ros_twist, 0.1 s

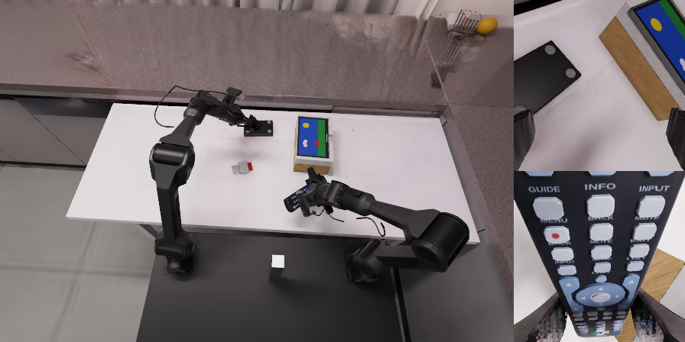R 230 -135 86, 46 14 -87, 75 46 47, 47. L 461 93 151, 24 -68 -70, -63 -66 42, 99. Camera -181 37 947, 48 2 -88, 5 -100 0

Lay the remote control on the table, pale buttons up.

right_twist: {linear: {x: 0.033, y: -0.093, z: -0.032}, angular: {x: -0.75, y: 0.25, z: 0.07}}
right_gripper: {position: 0.004}
left_twist: {linear: {x: 0.107, y: 0.054, z: -0.120}, angular: {x: 0.28, y: -0.52, z: -0.56}}
left_gripper: {position: 0.100}
